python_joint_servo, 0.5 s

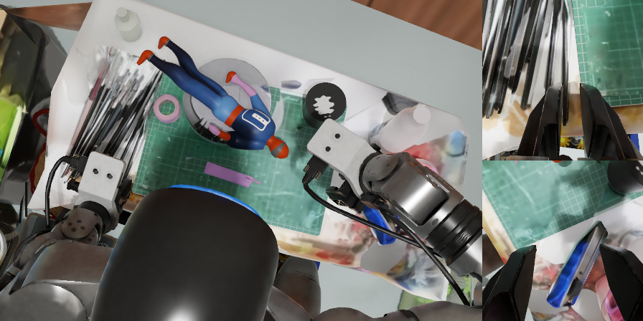R joints -67 -69 63 -29 63 62 17, 221 -119 114, 8 28 -96, 95 -33 -2, 49. L joints 40 36 -2 -43 -37 34 20, 129 190 33, 63 -2 -77, -3 -100 1, 13. Camera 66 -20 942, 16 5 -99, 31 -95 0
right.servo_j([-1.171, -1.203, 1.103, -0.501, 1.093, 1.079, 0.300])
right.gripper.move(0.049)
left.servo_j([0.700, 0.624, -0.032, -0.751, -0.638, 0.590, 0.357])
left.gripper.move(0.013)

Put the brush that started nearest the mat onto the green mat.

right.servo_j([-1.166, -1.259, 1.110, -0.499, 1.063, 1.060, 0.332])
right.gripper.move(0.050)
left.servo_j([0.701, 0.651, -0.047, -0.747, -0.657, 0.568, 0.379])
